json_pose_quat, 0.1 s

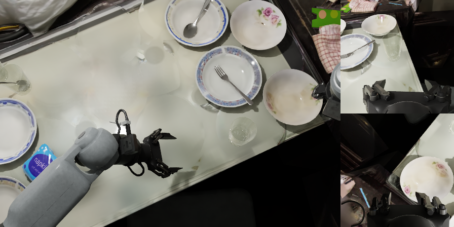R 444 -378 235, 15 -25 -96, 52 85 -14, 57. L 341 58 181, 7 -70 -71, -99 -11 1, 88. Camera 137 96 1249, 29 -2 -96, -8 -100 0
{"right": {"position": [0.444, -0.378, 0.235], "rotation": [0.106, 0.259, 0.955, -0.101], "gripper": 0.057}, "left": {"position": [0.341, 0.058, 0.181], "rotation": [0.259, 0.691, -0.614, 0.280], "gripper": 0.088}}

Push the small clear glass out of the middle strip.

{"right": {"gripper": 0.056}, "left": {"position": [0.328, 0.083, 0.210], "rotation": [0.249, 0.703, -0.600, 0.289], "gripper": 0.089}}
